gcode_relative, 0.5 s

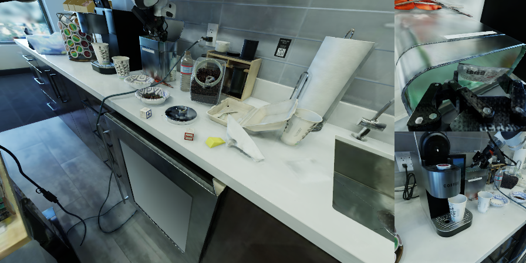R 860 152 214, 35 51 -79, -9 86 51, 72. Camera 207 -676 326, 66 47 -58, 63 -77 10

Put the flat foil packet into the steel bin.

G91 G1 X5.8 Y4.9 Z-53.1 A-8.8 B1.6 C-4.9 S58.1
